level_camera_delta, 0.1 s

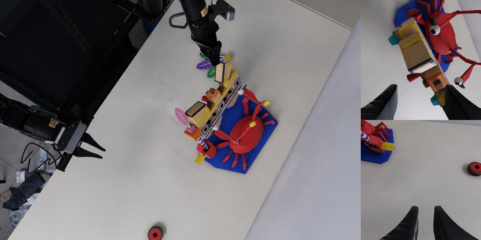R -232 737 66, 72 60 -34, -41 -3 -91, 15. L 90 687 337, 36 83 -42, 31 -53 -79, 51. Camera 964, 0 98 21, 100 0 0

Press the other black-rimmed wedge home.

R500500500500500500501 L496489499507518489501
